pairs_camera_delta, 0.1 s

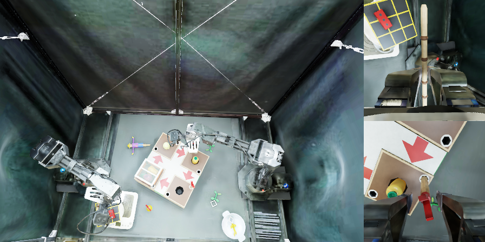R 57 129 1121, -4 43 90, 0 -90 43, 33. L -359 324 922, -53 34 77, -84 -27 -46, 6. Camera 1244, 3 -43 -90

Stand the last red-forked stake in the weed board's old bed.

R: position x=+1 y=-1 z=+5 rotation rx=+0.0 ry=+1.0 rz=+0.7 grip=+1 | L: position x=+0 y=+0 z=+0 rotation rx=-0.1 ry=+0.1 rz=-0.1 grip=-6
